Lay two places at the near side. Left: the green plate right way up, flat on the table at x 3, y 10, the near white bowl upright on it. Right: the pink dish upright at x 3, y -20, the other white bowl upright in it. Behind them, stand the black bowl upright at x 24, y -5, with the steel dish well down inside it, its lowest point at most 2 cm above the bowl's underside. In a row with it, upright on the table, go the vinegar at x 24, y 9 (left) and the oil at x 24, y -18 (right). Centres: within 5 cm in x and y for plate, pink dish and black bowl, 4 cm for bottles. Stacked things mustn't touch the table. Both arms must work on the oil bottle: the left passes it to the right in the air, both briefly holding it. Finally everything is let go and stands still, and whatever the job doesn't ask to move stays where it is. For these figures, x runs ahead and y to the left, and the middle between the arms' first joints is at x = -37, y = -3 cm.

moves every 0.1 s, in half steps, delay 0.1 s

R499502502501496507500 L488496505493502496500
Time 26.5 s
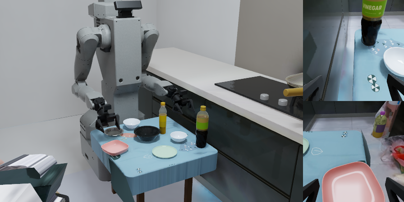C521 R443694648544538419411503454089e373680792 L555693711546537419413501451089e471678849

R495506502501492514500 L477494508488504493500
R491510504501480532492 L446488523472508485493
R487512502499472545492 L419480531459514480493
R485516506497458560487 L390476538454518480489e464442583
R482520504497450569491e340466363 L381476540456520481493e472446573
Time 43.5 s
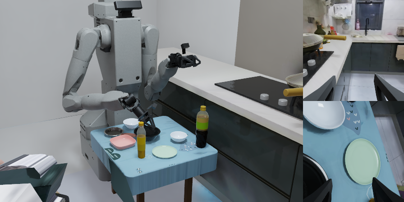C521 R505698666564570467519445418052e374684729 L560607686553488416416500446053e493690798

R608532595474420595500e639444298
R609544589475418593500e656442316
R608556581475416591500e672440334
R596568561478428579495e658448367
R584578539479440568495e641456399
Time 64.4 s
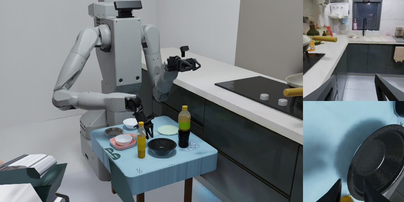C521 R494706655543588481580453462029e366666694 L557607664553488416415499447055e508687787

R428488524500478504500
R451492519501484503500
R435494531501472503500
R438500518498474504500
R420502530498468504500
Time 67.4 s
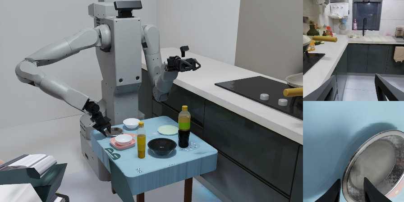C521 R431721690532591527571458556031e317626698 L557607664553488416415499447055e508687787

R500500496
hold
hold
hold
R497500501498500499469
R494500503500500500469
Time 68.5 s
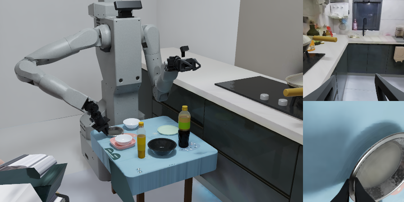C521 R430720690532591525572459556007e316623697 L557607664553488416415499447055e508687787

R505434503500516500494e485448490
R527414480498526499494
R545414463496534498494
R577442460499538497494
R601464457499540497494
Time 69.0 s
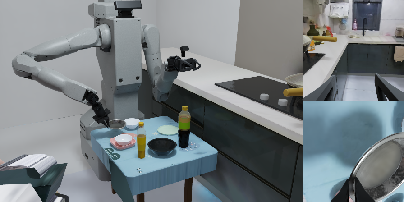C521 R436704685536592516585461535007e316620694 L557607664553488416415499447055e508687787

R613484452500540496494
R584490471501526494494
R576494469500524496494
R555496473500520500494
R576494461501524498494e561570492
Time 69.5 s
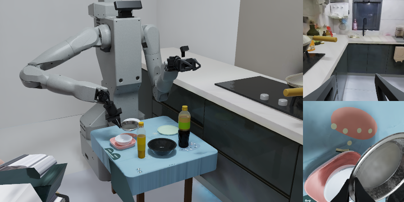C521 R456702674539592504591461511007e328635691 L557607664553488416415499447055e508687787

R566492474502520496494
R578496469502526496494
R563500480501520498494
R576496469501524498494
R562494474501520498494
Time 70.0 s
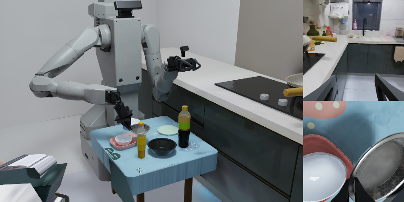C521 R471701667540592497591460491007e342648689 L557607664553488416415499447055e508687787

R575494463499524497494
R563494473499520497494
R574498465499526497494
R559500475499520497494
R569506465500524500494
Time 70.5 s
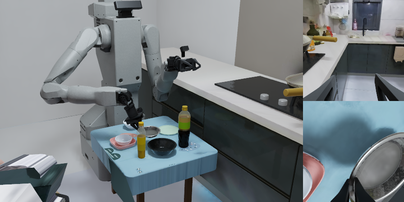C521 R486702657539592488587460472007e358657687 L557607664553488416415499447055e508687787

R555502478501518498494
R562510470499520497494e572534505
R570518472499522497494
R555524473500520500494
R543514492503512499494
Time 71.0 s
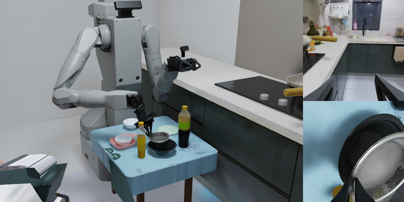C521 R500706649536591481580459456007e372663687 L557607664553488416415499447055e508687787

R521502500
R507500495
hold
hold
R501496498
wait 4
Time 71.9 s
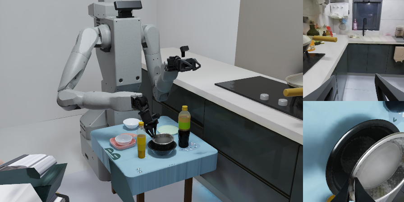C521 R502706649536591481579459454007e377665688 L557607664553488416415499447055e508687787

hold
R498506499
R496512498
R496528500
R496542500
R494550503
R495548509
R499532511
R501518510
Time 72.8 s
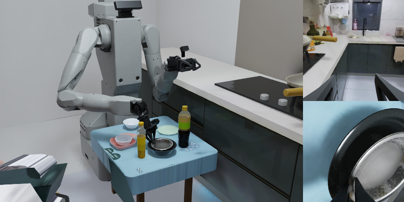C521 R501715647535591480579460453007e377666689 L557607664553488416415499447055e508687787

R502510505
R502506505
R501506507
R501504507
R501504507
R500504504
R501504503
hold
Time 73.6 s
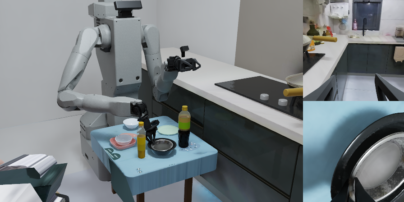C521 R501716648536591480579459454007e377667690 L557607664553488416415499447055e508687787

hold
hold
hold
R500500500500500500514
R500500500500500500510
R495488502500500500508
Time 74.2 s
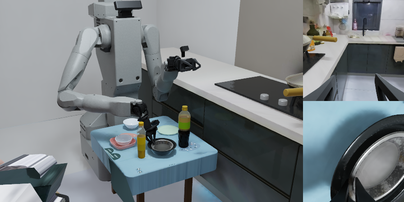C521 R502716648536591480579459454016e376666690 L557607664553488416415499447055e508687787

R490478506
R475456521500492500500
R461438529498486499500
R440442552497468496506
R454472539499474497506
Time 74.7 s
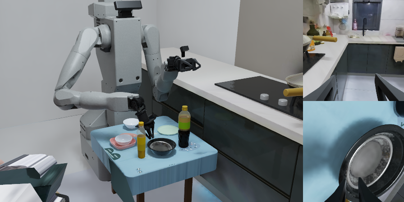C521 R496705655540590484583457465019e368663689 L557607664553488416415499447055e508687787

R439484553498466499500
R433494573499450497507
R443494571500454496507
R429508568500452500500
R451506548500466500500
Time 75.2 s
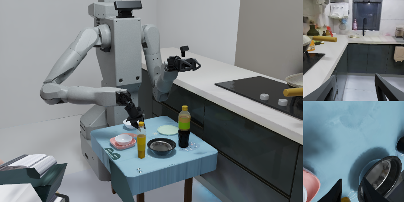C521 R483703670546589499589454498028e350654689 L557607664553488416415499447055e508687787

R438502576502450496507
R419508595501432494507
R399512616501420494511
R391516614502422496508e423444520
R416518596504436497508e451464514
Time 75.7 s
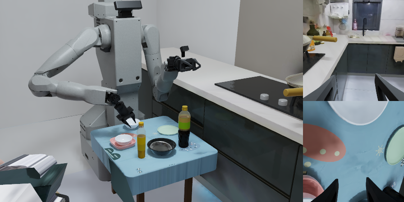C521 R464705695543586527572449547041e336645691 L557607664553488416415499447055e508687787

R439526587505448498505
R473536563503468499500
R495540543500484500500
R512538529501494498493e517510489
R514534524503498499493e518502483
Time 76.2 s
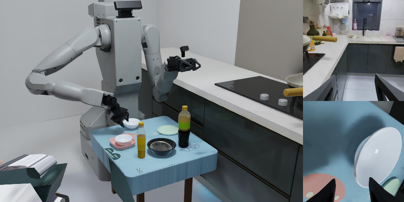C521 R457714712535584541556446563042e331643694 L557607664553488416415499447055e508687787

R514516499498502499492
R516502479494504499500
R507502492
Re504492488
Re501490489
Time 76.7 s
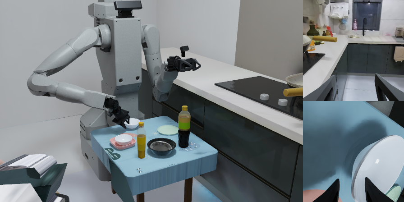C521 R458717713535585541557447563034e334643692 L557607664553488416415499447055e508687787

R503496490
R505494487
R501496494
hold
hold
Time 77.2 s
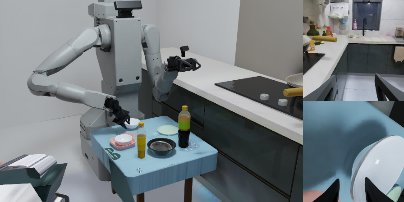C521 R458716712535585540557447563034e334643691 L557607664553488416415499447055e508687787

hold
hold
hold
hold
R500502504500500500466
R499502506500500500466
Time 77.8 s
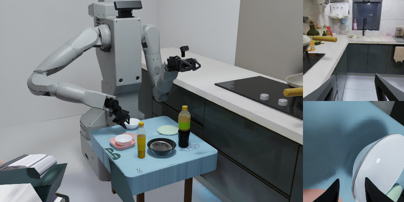C521 R459716711535585540557447563020e334642690 L557607664553488416415499447055e508687787

R498500508500500500481
R496502507e502484483
R502494505500502500500e503480479
R505484496500504500500
R531466489499522497496
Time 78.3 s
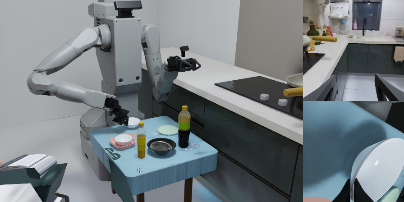C521 R458716713536585540558447562005e335642689 L557607664553488416415499447055e508687787

R554452497502538496496
R591450508503554495496
R619458515503564495496
R621476520503558495496
R594484524506540494496
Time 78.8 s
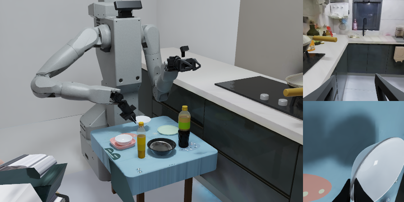C521 R479707709550585516580447528005e343649690 L557607664553488416415499447055e508687787

R584492516505538496496
R571496507503536499496
R578500503501538498496
R574498511502532496496
R578500511502534496496
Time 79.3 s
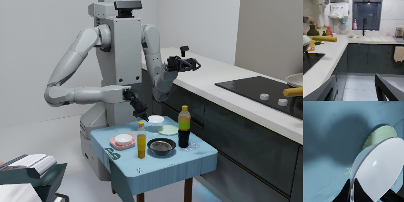C521 R497707710553585500585447500005e359664695 L557607664553488416415499447055e508687787

R569500508502532496496
R571512507500532496496
R571528507501534498496
R553534508501524498496
R529530514501510498496e526526537
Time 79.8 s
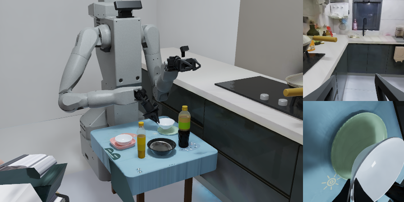C521 R512712709552584485581446476005e373674702 L557607664553488416415499447055e508687787

R509520509
R502516501
R502504501
hold
hold
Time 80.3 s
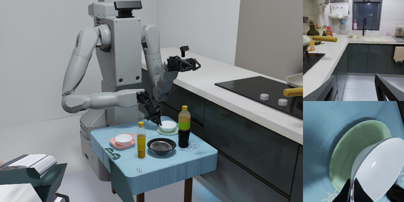C521 R513715711551584485581446475005e376677706 L557607664553488416415499447055e508687787

R503498499
R504498497
R504498497
hold
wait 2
R502498501501498498518
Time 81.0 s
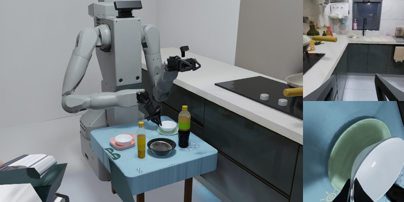C521 R513715710552584484580446475005e376677706 L557607664553488416415499447055e508687787

R502498501501498498518
R492490502502500501515
R485484508
R475452512
R466430509
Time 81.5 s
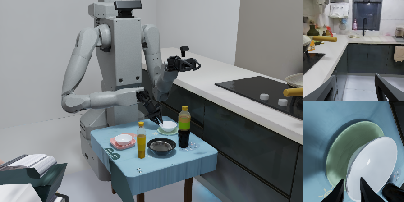C521 R511711712552584485580446475022e375676705 L557607664553488416415499447055e508687787

R469410506
R479402500
R490424497496500498505
R498446499498500499505
R499480497
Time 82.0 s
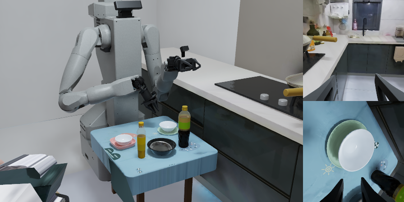C521 R506691713553584485580445476026e374673700 L557607664553488416415499447055e508687787

R500494500
hold
hold
hold
hold
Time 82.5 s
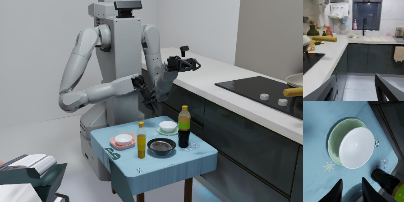C521 R506691713552584485581446476026e374673699 L557607664553488416415499447055e508687787

hold
hold
hold
hold
hold
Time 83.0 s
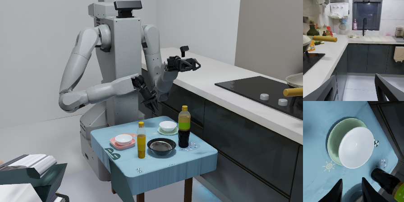C521 R506691713552584485580446476026e374672699 L557607664553488416415499447055e508687787

hold
hold
hold
hold
hold
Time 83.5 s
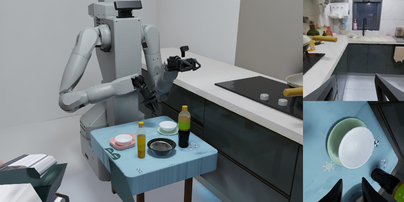C521 R506691713552584485580446476026e374672699 L557607664553488416415499447055e508687787

done
